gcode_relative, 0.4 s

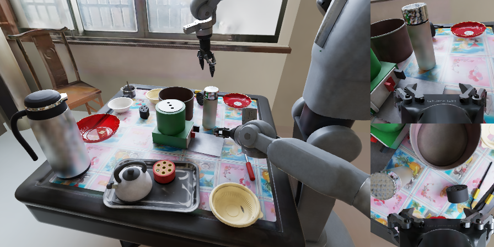R 438 -307 221, -12 -9 -99, 55 -84 0, 101. L 323 -42 73, 29 -78 -55, -96 -25 -14, 90. Camera 352 675 599, 16 -81 -57, -98 -20 0

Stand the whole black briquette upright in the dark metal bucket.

T1 G91 G1 X11.6 Y-57.8 Z-84.6 A-4.2 B8.1 C9.1 S101.8
T2 G91 G1 X-63.8 Y83.0 Z-14.6 A8.0 B-2.1 C-2.6 S40.7
